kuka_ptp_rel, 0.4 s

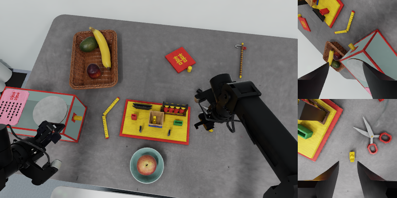R joints 16 114 91 -66 0 -16, 360 -204 78, -1 0 -100, 52 -85 -1, 33. L joints 8 47 53 -57 16 139, 234 289 211, 62 -17 -77, -51 66 -55, 62. Camera 144 5 765, 38 4 -92, 11 -99 0

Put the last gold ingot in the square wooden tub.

R: PTP_REL {A1 -1.17, A2 -0.79, A3 -3.04, A4 2.15, A5 0.06, A6 -2.74}
R: GRIP(33.8)
